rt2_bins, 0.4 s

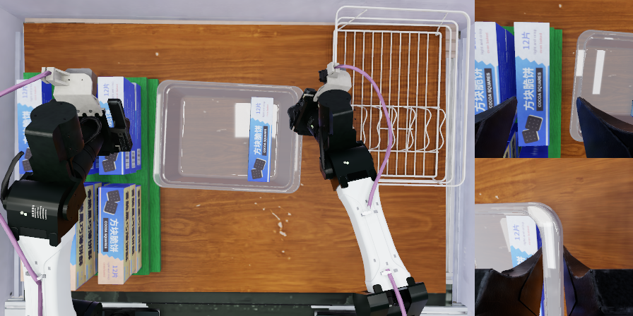R 554 -129 104, 61 27 -75, -4 -93 -36, 17. L 507 254 265, 64 -2 -77, 2 -100 3, 67. Camera 452 8 971, -2 0 -100, 2 -100 0

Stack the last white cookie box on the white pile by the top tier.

0 128 128 128 128 128 128 255 124 86 115 119 134 120 53
